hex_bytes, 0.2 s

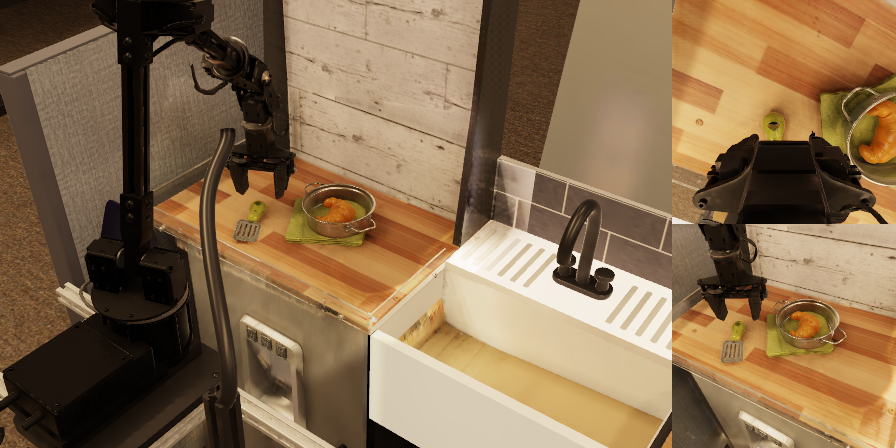R -108 622 971, 1 100 1, 97 -1 -23, 43. Camera 673, -1 58 82, 100 1 0

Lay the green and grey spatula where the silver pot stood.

8057EB82F8008008001E0
